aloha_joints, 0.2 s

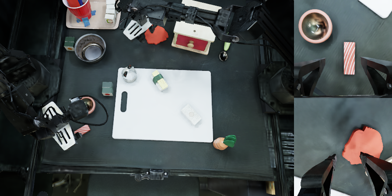R joints -19 53 -45 -7 85 28, 201 51 35, 11 -10 -99, 70 -70 15, 42. L joints -56 -8 47 20 52 -103, -171 286 59, 16 -21 -96, -83 -56 -2, 62. Camera -289 27 845, 28 2 -96, 4 -100 -1
[-0.971, -0.137, 0.825, 0.350, 0.902, -1.795, 1.00, -0.333, 0.920, -0.781, -0.126, 1.476, 0.482, 0.68]

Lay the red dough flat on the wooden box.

[-0.997, -0.062, 0.809, 0.364, 0.848, -1.852, 1.00, -0.332, 0.939, -0.753, -0.126, 1.453, 0.491, 0.67]
